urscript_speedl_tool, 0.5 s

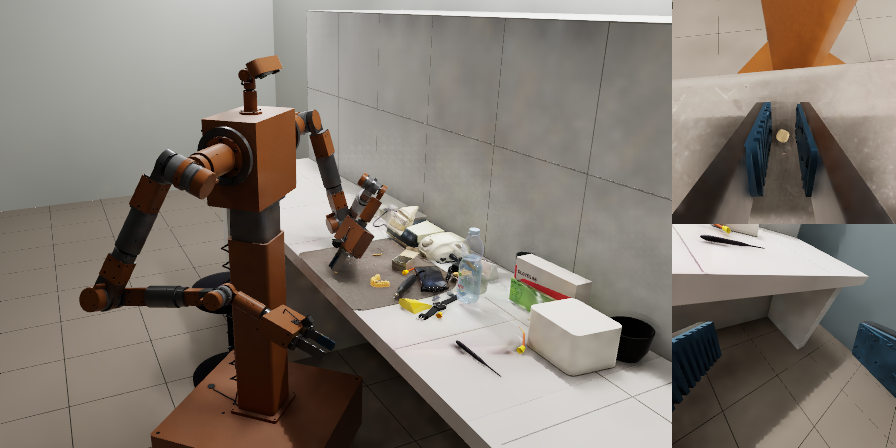R -29 804 1308, 87 37 -33, -24 -29 -93, 88. L -4 819 1843, -53 83 -18, -33 0 95, 15. Camera 849, 0 34 94, 100 0 0

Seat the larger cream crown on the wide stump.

speedl(in_tool([0.001, 0.005, 0.001, 0.00, 0.00, 0.00]), a=5) # right
rq_move(124) # right
speedl(in_tool([-0.006, 0.000, 0.006, 0.00, -0.01, -0.01]), a=5) # left
rq_move(208) # left
